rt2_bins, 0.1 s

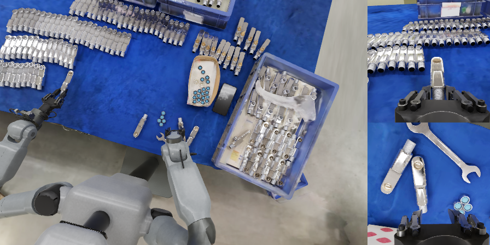R 395 -165 102, 28 10 -96, -34 94 0, 52. L 438 480 73, 86 -6 -51, -7 -100 0, 29. Camera 398 -209 1053, 4 1 -100, 26 -97 0

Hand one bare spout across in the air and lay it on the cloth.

0 124 115 125 127 135 108 105 127 141 117 128 126 141 255
